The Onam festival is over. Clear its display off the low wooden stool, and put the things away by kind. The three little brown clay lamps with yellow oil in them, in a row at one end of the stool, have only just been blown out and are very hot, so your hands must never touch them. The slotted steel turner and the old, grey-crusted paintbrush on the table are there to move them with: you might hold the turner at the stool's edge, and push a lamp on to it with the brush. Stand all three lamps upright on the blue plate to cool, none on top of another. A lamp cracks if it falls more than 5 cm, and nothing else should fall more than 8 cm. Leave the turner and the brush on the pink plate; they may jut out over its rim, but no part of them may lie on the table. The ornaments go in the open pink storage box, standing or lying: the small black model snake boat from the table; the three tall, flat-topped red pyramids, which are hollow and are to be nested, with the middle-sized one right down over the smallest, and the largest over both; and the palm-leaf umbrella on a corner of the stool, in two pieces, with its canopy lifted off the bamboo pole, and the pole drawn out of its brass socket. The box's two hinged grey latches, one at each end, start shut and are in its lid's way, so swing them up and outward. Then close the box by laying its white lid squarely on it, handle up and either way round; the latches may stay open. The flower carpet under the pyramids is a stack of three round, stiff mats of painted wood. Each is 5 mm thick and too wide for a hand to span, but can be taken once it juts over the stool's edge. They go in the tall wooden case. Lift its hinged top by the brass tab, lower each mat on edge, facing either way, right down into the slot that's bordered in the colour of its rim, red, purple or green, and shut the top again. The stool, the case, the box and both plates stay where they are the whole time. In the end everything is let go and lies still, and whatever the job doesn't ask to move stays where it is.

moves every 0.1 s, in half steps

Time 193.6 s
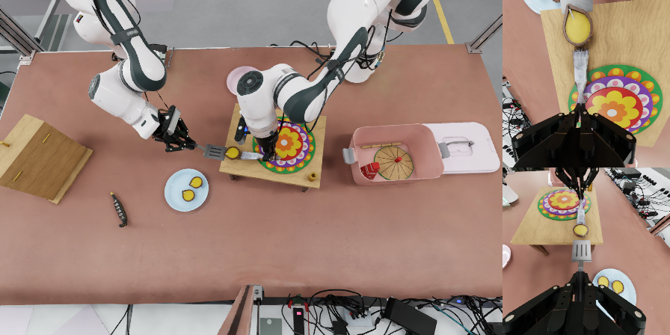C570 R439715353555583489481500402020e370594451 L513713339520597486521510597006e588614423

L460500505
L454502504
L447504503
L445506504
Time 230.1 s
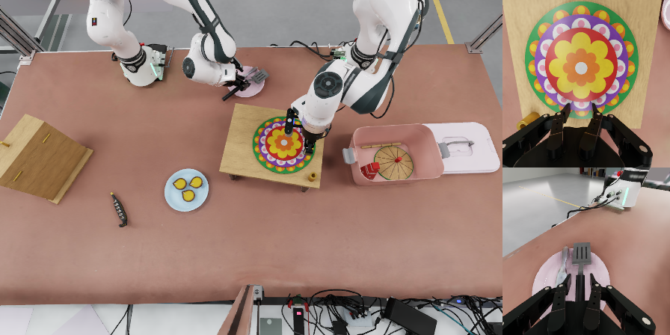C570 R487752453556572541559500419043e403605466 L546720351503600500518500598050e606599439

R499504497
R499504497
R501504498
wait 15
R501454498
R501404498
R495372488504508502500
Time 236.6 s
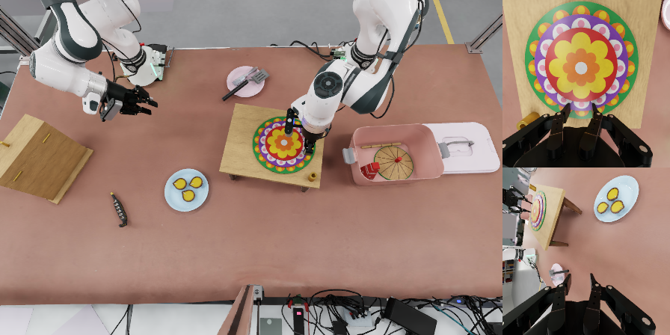C570 R400708389562578509427562470043e338595483 L546720351503600500518500598050e606599439

R497474521507504495500
R503474521504502495500
R507476521503500495500
R510476520503500495500
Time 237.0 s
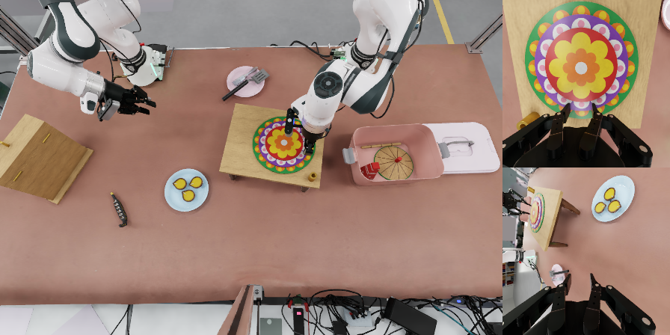C570 R399708389562578509426562472043e338595484 L546720351503600500518500598050e606599439

R510476520503500495500
R510478520503500495500
R509480518
R506486514
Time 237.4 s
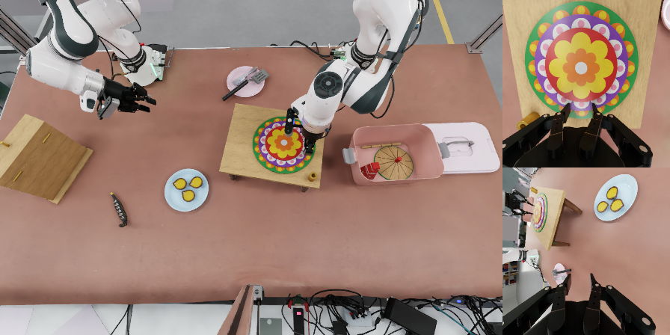C570 R400705391563577510427563473043e337596486 L546720351503600500518500598050e606599439

R503494512
R500502509
R500506504
R499506502
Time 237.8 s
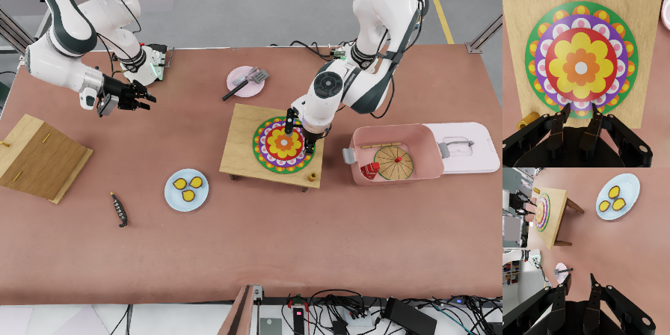C570 R400704392564576510428564473043e336597489 L546720351503600500518500598050e606599439

R499504497
R500504496
R498502495
R498502495
R498502495
R498502495
R498502495
R498502495
R498502495
R498502495
R498502495
R500502496
R500502496
R499502497
hold
R472496489508510502500
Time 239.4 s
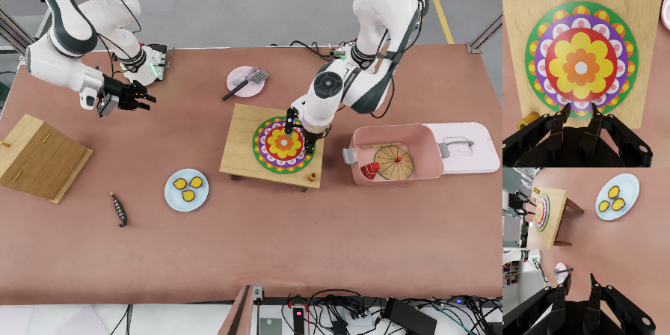C570 R400705392564576510428564473043e336597489 L546720351503600500518500598050e606599439

R443490481513522504500
R434488479516526503500
R423480480521530502500
R418476485524532501500
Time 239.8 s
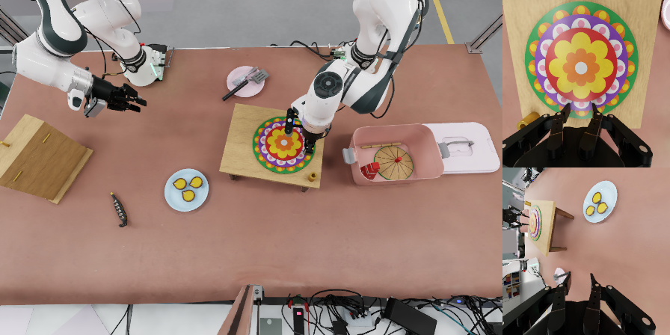C570 R390703388563578505423563488043e337597491 L546720351503600500518500598050e606599439

R427478486522528500500
R424476487523530498500
R420476486523532498500
R429478490523528498500
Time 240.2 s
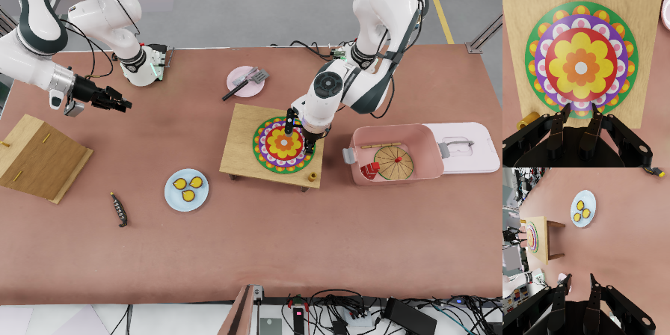C570 R379700385563578502422562507043e339597492 L546720351503600500518500598050e606599439

R424476487523530498500
R421476488526532497500
R429478490524528496500
R425476490524530496500
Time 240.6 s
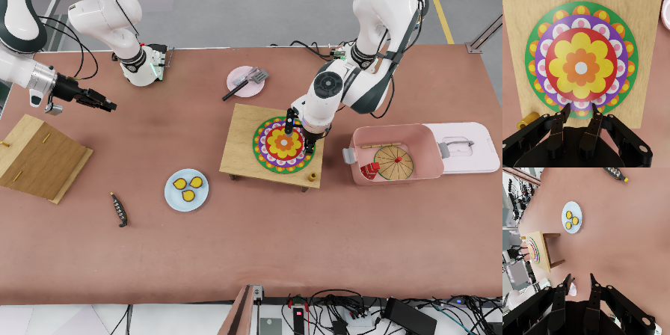C570 R369697383563578499425561523043e341596492 L546720351503600500518500598050e606599439

R420474490525530494500
R428476492522528495500
R422472491523530494500
R419470492525532494500
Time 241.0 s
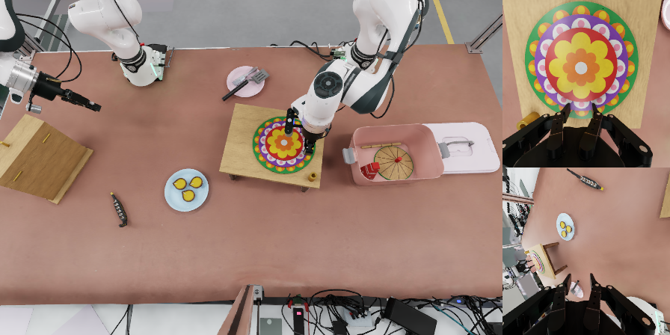C570 R356693381563577495432559544043e342595490 L546720351503600500518500598050e606599439

R427472494523528494500
R424472492523528494500
R419472492523530494500
R428476492523528494500
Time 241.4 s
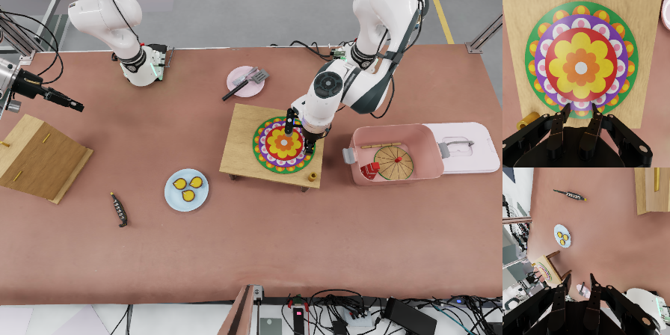C570 R344689379564577492441555560043e343594488 L546720351503600500518500598050e606599439

R423476489523530494500e510488447
R420476486524532492500
R429478486522528491500
R426478477521530488500
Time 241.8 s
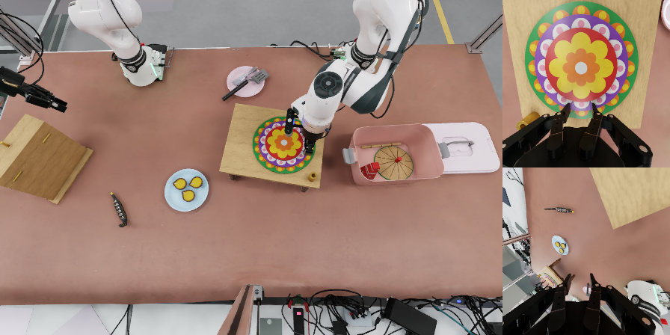C570 R332686378562578490452548574043e344593482 L546720351503600500518500598050e606599439

R425476470522532486500
R437478469519530485500
R431480464519532485500
R428482460521534484500
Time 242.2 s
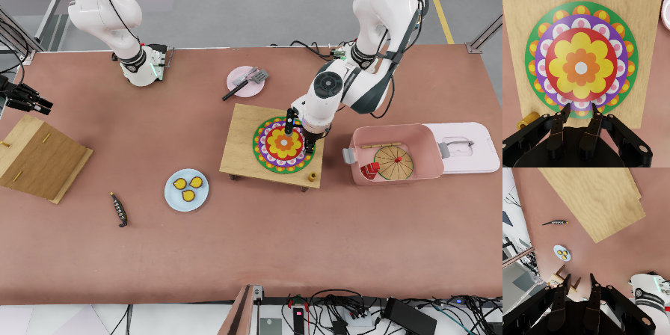C570 R321684375563577488466541585043e344593473 L546720351503600500518500598050e606599439

R436482462519530485500
R429484459519532485500
R424486454519534485500
R432488458519530485500
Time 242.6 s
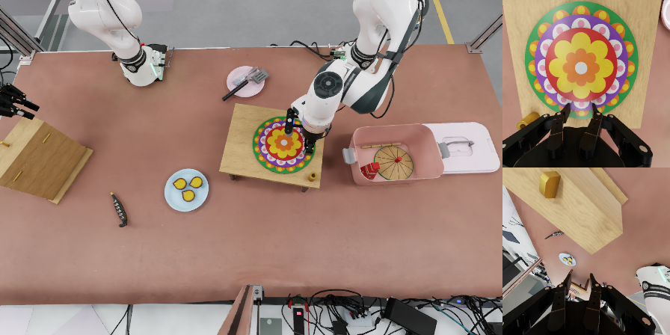C570 R310683370564575484483534593043e344593461 L546720351503600500518500598050e606599439

R424490454519530485500
R419492452519532485500
R427492453518530486500
R421492453518532486500
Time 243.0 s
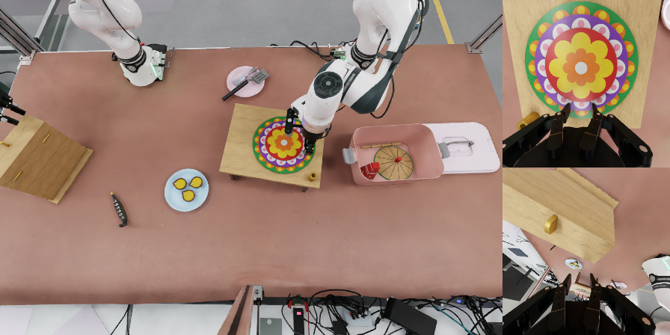C570 R299684365565574482500524597043e343597447 L546720351503600500518500598050e606599439

R417490451518534486500
R424486454515530487500
R420486454515530487500
R422486455515530487500
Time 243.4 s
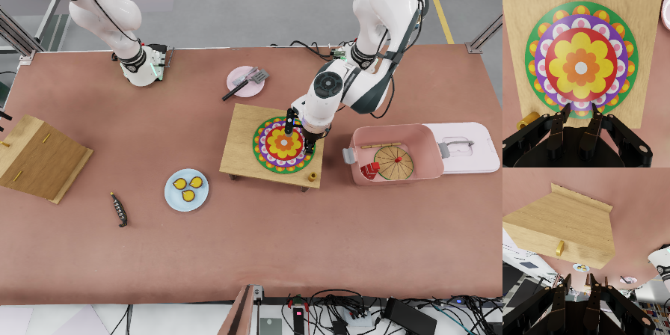C570 R288684360565573478516514598043e339602435 L546720351503600500518500598050e606599439

R426484455515528487500
R446486465510520489500
R456486467507516490500
R464484469504514491500
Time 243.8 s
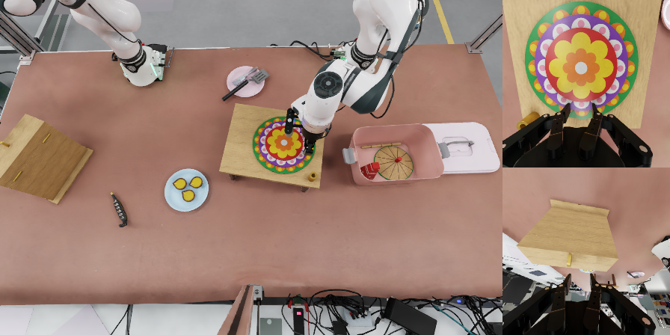C570 R280685356565572477528506596043e334608428 L546720351503600500518500598050e606599439

R466480470504514491500
R468478473502514492500
R472478475501512494500
R477480478499510493500
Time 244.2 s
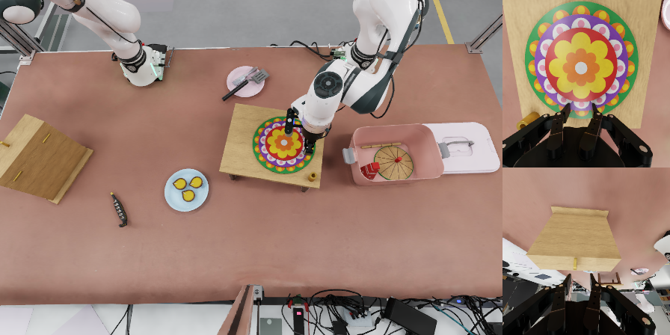C570 R275684354564573476534502594043e331611425 L546720351503600500518500598050e606599439

R479480479499508493500
R482480478499508493500
R479480479499508493500
R485480481498506495500
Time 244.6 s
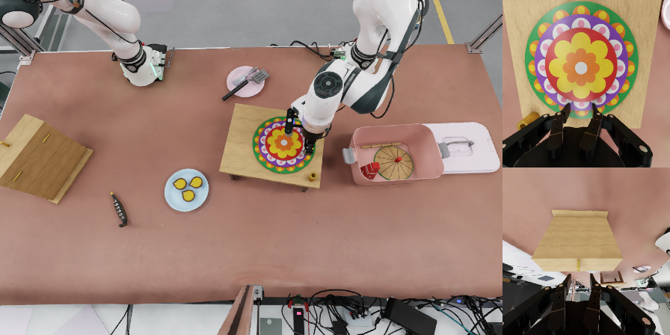C570 R273684353564572475537499593043e329613424 L546720351503600500518500598050e606599439

R490480484496504494500
R496480485495502496500
R500480487494502495500
R500480487494502495500
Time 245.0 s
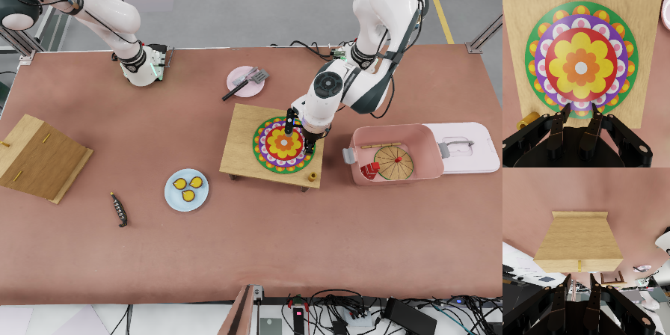C570 R272684352564572475538498593043e328614423 L546720351503600500518500598050e606599439

R499480488494502495500
R497482492495502496500
R495490496
R496496498
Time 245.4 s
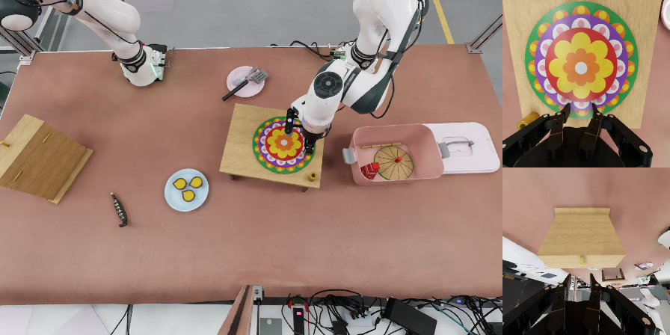C570 R272682351566570473539500592043e328614424 L546720351503600500518500598050e606599439

hold
hold
hold
hold
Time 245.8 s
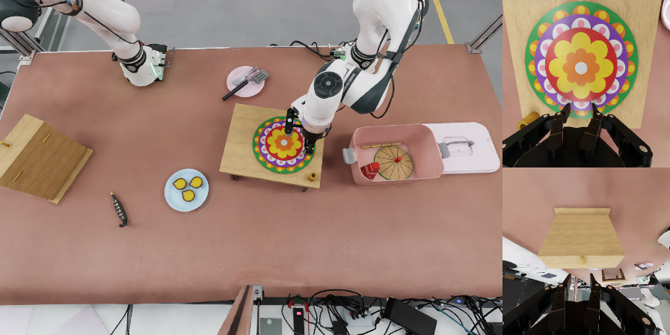C570 R271682351566570473539499592043e327614423 L546720351503600500518500598050e606599439

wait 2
R513518495
R522536491
R528548489
R523546494
R519544494
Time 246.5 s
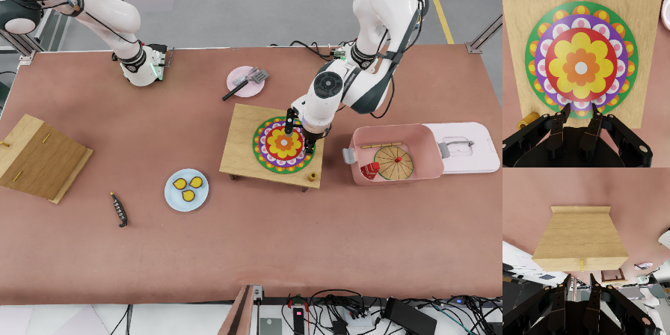C570 R274686349566570475538498592043e329615422 L546720351503600500518500598050e606599439

R515538496
R514534498494500504500
R512528499494500504500
R512526499494500504500
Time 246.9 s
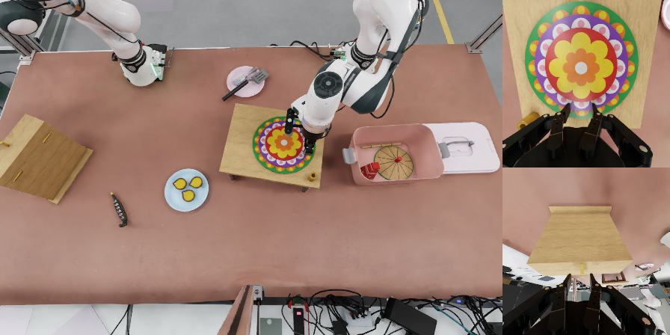C570 R276690349566570475538497592043e330615421 L546720351503600500518500598050e606599439

R512524499495500502500
R512526499495500502500
R513528500492500503500
R512528499492500503500
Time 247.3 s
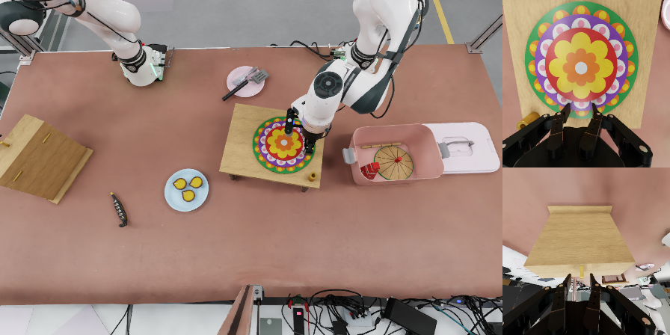C570 R277692348566571475538497592043e330615420 L546720351503600500518500598050e606599439

R512524499492500503500
R509516500495500502500
R506512501495500502500
R506510501495500502500
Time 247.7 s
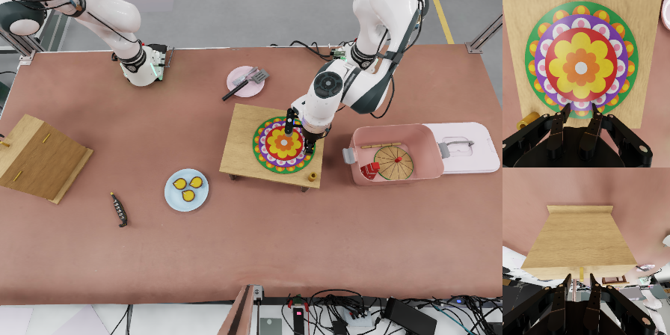C570 R278693348566570475538497592043e331615420 L546720351503600500518500598050e606599439

R504510500495500502500
R506508501495500502500
R507504499
R509496500
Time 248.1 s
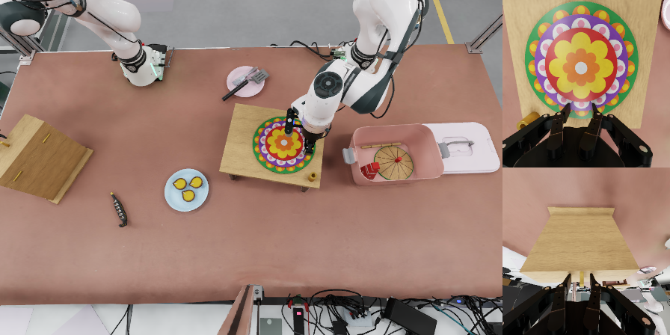C570 R278696348566571474538499593043e331615420 L546720351503600500518500598050e606599439

R507490499
R506488501
R504490502
R501494503
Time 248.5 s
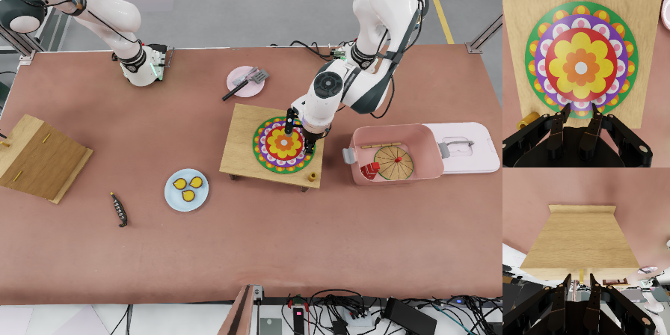C570 R278695348566570473538500592043e332614421 L546720351503600500518500598050e606599439

hold
R499504502
R497506501
R497504501
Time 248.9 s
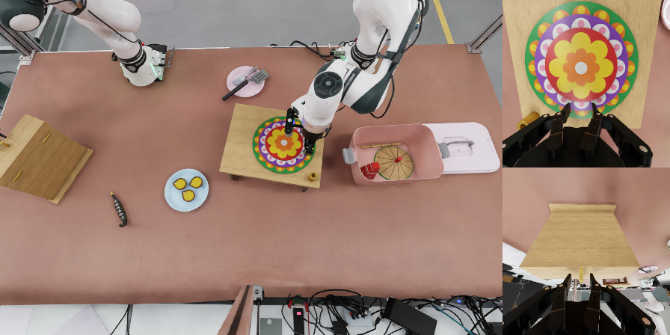C570 R279694348566570472538501592043e332613422 L546720351503600500518500598050e606599439

R496504503
R496504503
R496504503
R496504503
R496502503
R496502503
R496502503
R496502503
R496502503
hold
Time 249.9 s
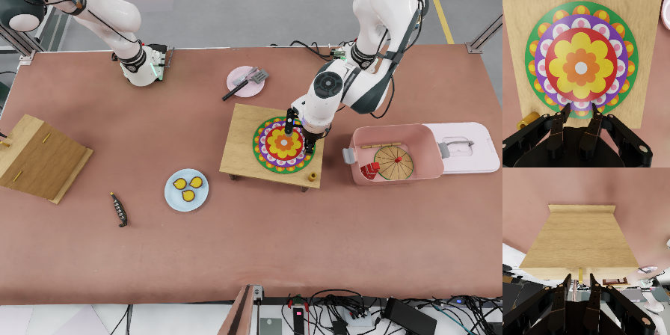C570 R279694348566570473538500592043e332613422 L546720351503600500518500598050e606599439

hold
hold
R499500497500500500460
R499500497500500500460
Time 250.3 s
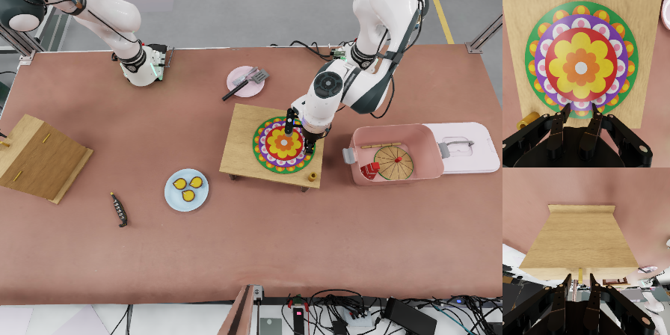C570 R279694348566570473538500592034e332613422 L546720351503600500518500598050e606599439

R499500497500500500460
R499500497500500500474
R499500497500500500490
R499500497500500500491
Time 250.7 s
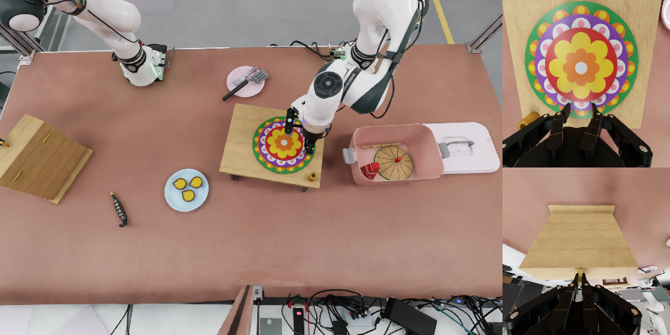C570 R279694348566570473538500592009e332613422 L546720351503600500518500598050e606599439

R499500497500500500491
R499500497500500500491
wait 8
R504496495504500511491
R510490494508500520491
R515484492512500530491
R521478488514500536491
R530470484511502541491
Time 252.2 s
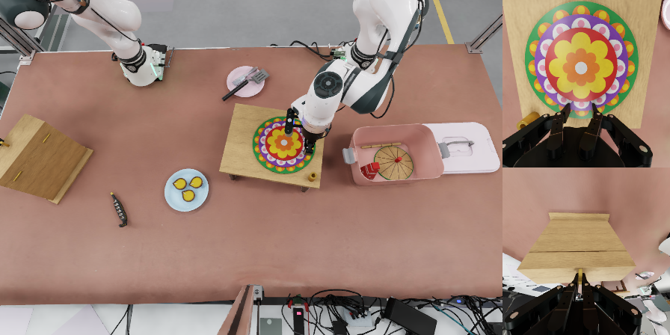C570 R279694348557580482536496593010e337611422 L546720351503600500518500598050e606599439

R536468482508504542491
R541470480508506544491
R545472480507508546491
R545476480505506545491
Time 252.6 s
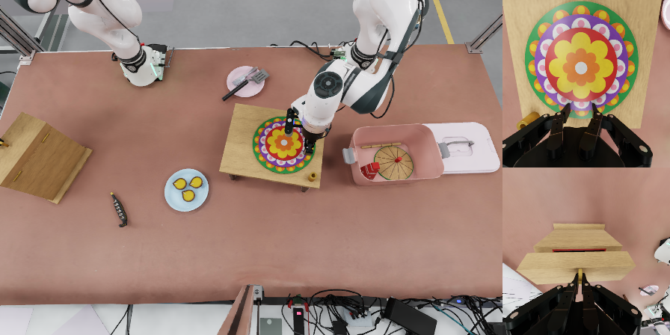C570 R283690346535593492536494593010e348605427 L546720351503600500518500598050e606599439

R547478481505506545491
R547482481504506542491
R547486481504504542491
R545488480505502540491
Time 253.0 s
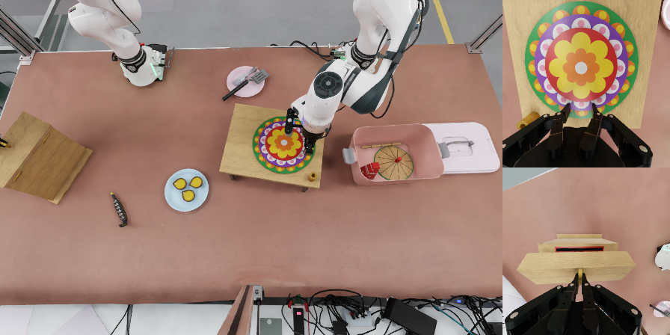C570 R289688344511599502538494592010e355600435 L546720351503600500518500598050e606599439

R545490482505500540491
R545494482503500539491
R545496482505498540491
R545500482505496540491
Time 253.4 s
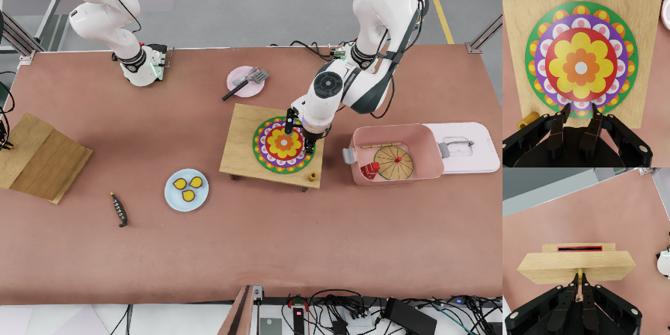C570 R294687342489599510540495592010e360598438 L546720351503600500518500598050e606599439

R542502483506496538491
R542506483506496538491
R542508483508494537491
R539510483512494539491
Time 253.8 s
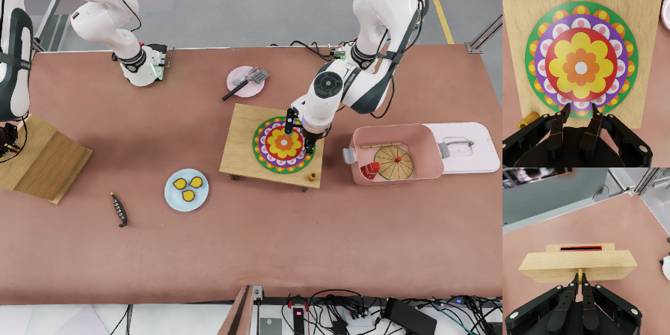C570 R300688339466592517541499591010e366599437 L546720351503600500518500598050e606599439

R539514483515494543491
R538516485518496545491
R538518485520496545491
R536520486520496545491e576546453
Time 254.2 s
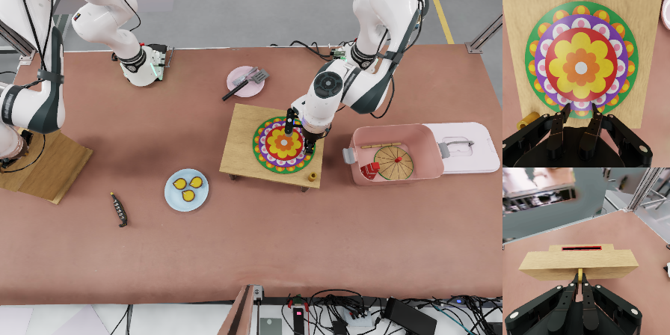C570 R305691337447581523540500592010e375603432 L546720351503600500518500598050e606599439

R532522489521496544491e575550452
R532528489516496532491
R532532489512498521491
R528536489507498512491
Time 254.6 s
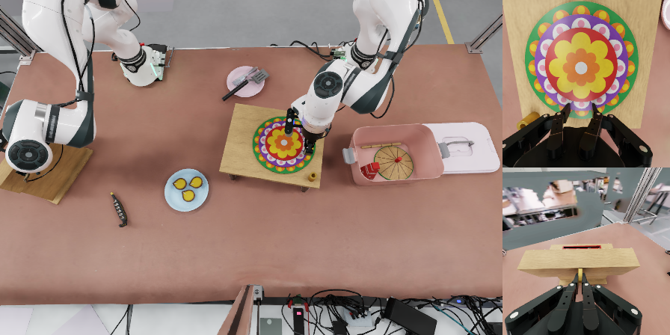C570 R310696335434569528540501592010e384610426 L546720351503600500518500598050e606599439

R527538491505498504491
R524542492
R521542493
R516540494501498494491
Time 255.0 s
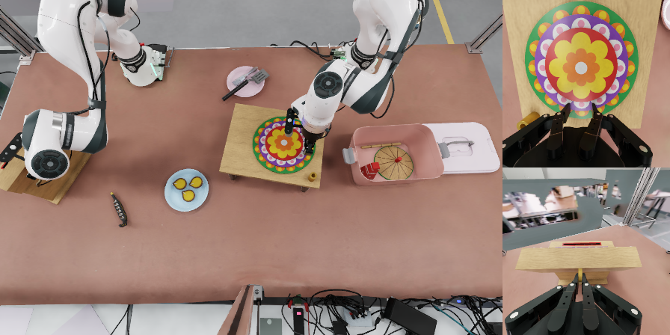C570 R313700334431566529539501592010e387613423 L546720351503600500518500598050e606599439

R513540495499498493491
R512540497499498493491
R510538498497500492491
R507532499497500492491
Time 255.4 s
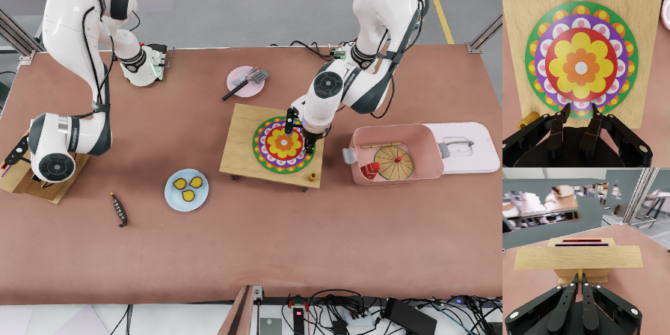C570 R314704333430566529539500592010e388615422 L546720351503600500518500598050e606599439

R507532499497498492491
R504534500499498493491
R504536500500498491491
R504536500500498491491
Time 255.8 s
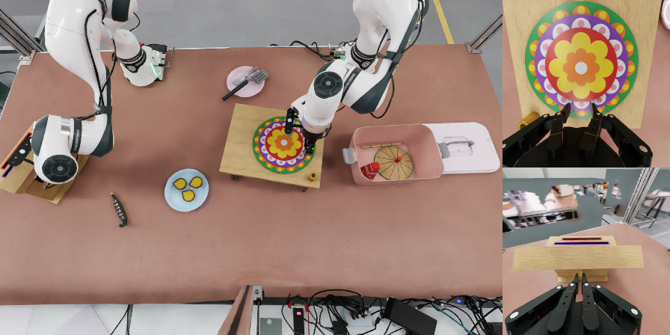C570 R315706333430566529539500592009e389616421 L546720351503600500518500598050e606599439

R503530499499498493491
R502526501499498493491
R502522501497498492491
R499520502497500492491
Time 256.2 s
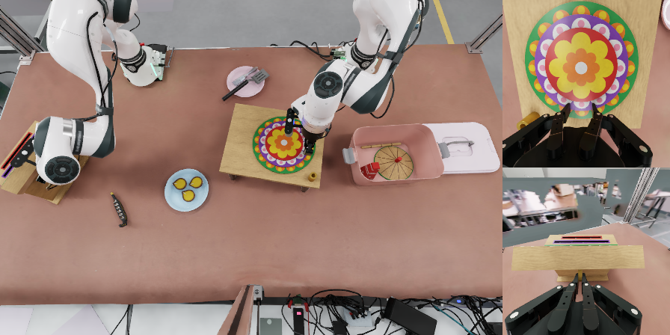C570 R315707333431566529539500592009e389616421 L546720351503600500518500598050e606599439

R499518502497500492491
R499516502499498493491
R499512502
R498508504
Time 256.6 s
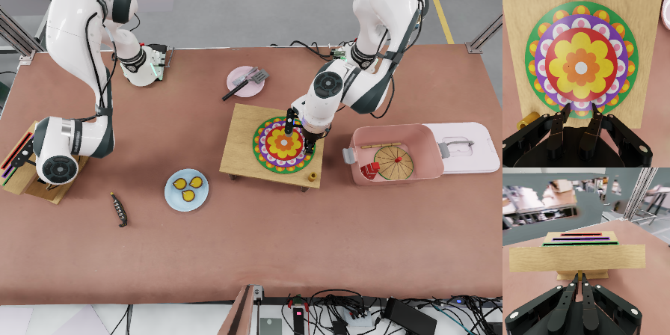C570 R315709332432568529540501592009e389616421 L546720351503600500518500598050e606599439

R496504503
R496502503
R496500503
R496500503
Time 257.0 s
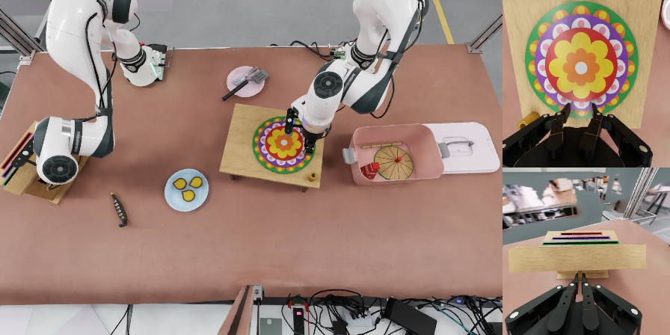C570 R316709332433568529540501592009e389616421 L546720351503600500518500598050e606599439

R496500503503498499527
R496500503503498499527
R496500503503498499527
R497498512503500499517
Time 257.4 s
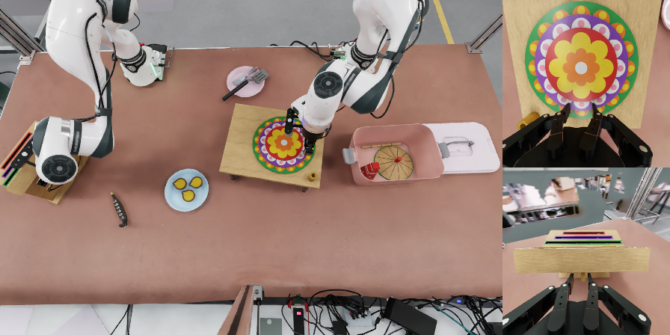C570 R315710331433569527538501593034e389616421 L546720351503600500518500598050e606599439

R497498514
R500498513
R503498512
R504498511
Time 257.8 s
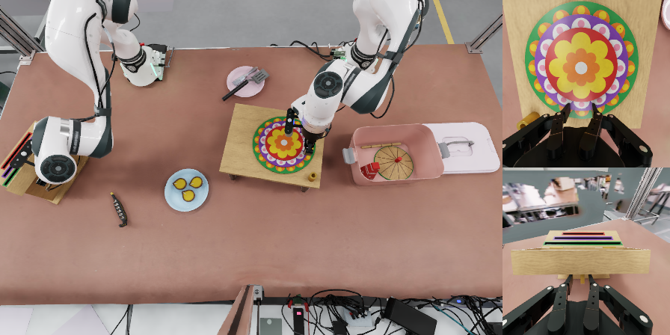C570 R314710332433569528538500592037e389616421 L546720351503600500518500598050e606599439

R505498509
R505496507
R505496507
R505496504
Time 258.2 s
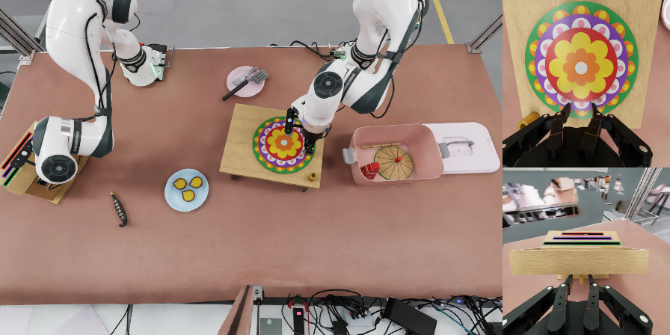C570 R315710332433568528538500592037e389616421 L546720351503600500518500598050e606599439

R503498504
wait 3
L497502501
L497506501
L495510502
L495512502
L490514502
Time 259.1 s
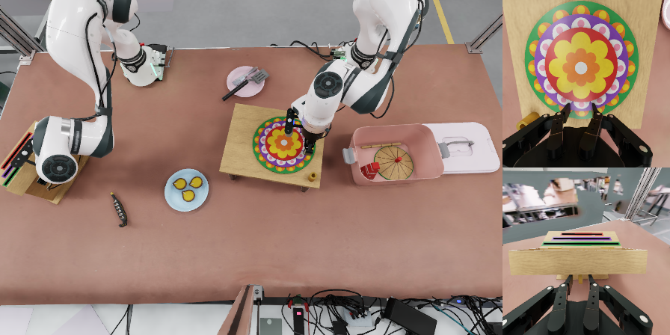C570 R315709333432568528538500592037e389616421 L546720351503600500518500598050e606599439

L488516503
L480516504
L473516505
L463516508
L454518509
